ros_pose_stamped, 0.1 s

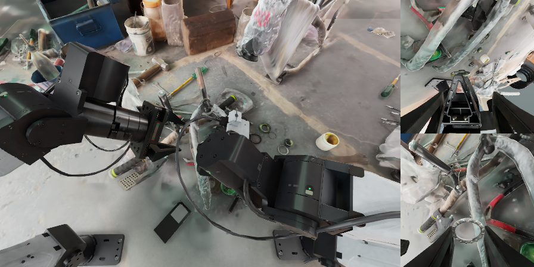R 216 -23 177, 64 36 -68, 1 -88 -47, 38. L 228 42 226, 13 -74 -65, 74 -36 57, 57. Camera 56 0 551, 48 -2 -88, -2 -100 1
right_pose: {position: {x: 0.2165, y: -0.0232, z: 0.1772}, orientation: {x: -0.913, y: 0.079, z: -0.330, w: 0.227}}
right_gripper: {position: 0.0377}
left_pose: {position: {x: 0.2282, y: 0.0422, z: 0.2257}, orientation: {x: 0.817, y: 0.398, z: -0.113, w: 0.401}}
left_gripper: {position: 0.0571}

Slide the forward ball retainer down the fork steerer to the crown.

right_pose: {position: {x: 0.2183, y: -0.0107, z: 0.2067}, orientation: {x: -0.897, y: 0.093, z: -0.349, w: 0.256}}
right_gripper: {position: 0.0335}
left_pose: {position: {x: 0.2281, y: 0.0422, z: 0.2258}, orientation: {x: 0.818, y: 0.398, z: -0.112, w: 0.400}}
left_gripper: {position: 0.0569}
